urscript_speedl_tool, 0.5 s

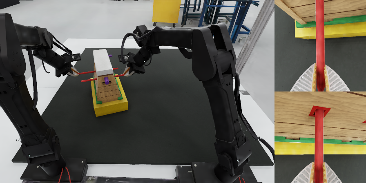R -53 402 605, -61 79 12, -28 -35 89, 7. L -297 400 603, 38 83 42, 26 34 -91, 7. Camera 563, 0 65 76, 100 0 0

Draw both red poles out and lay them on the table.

speedl(in_tool([0.002, 0.001, 0.000, 0.00, -0.04, 0.01]), a=5) # right
rq_move(240) # right
speedl(in_tool([0.003, -0.002, 0.000, 0.00, 0.01, 0.01]), a=5) # left
rq_move(241) # left
